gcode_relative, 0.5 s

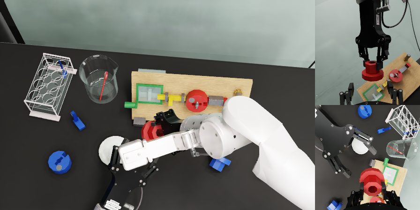R 507 5 228, 27 47 -84, 78 41 47, 34. L 471 47 189, 89 -36 28, -17 -83 -53, 71. Camera 192 -28 1007, 44 6 -90, 13 -99 0

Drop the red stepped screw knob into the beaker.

T1 G91 G1 X0.5 Y1.0 Z0.3 A0.1 B0.2 C0.0 S22.7
T2 G91 G1 X0.7 Y-1.0 Z0.2 A0.4 B-0.4 C0.3 S71.1
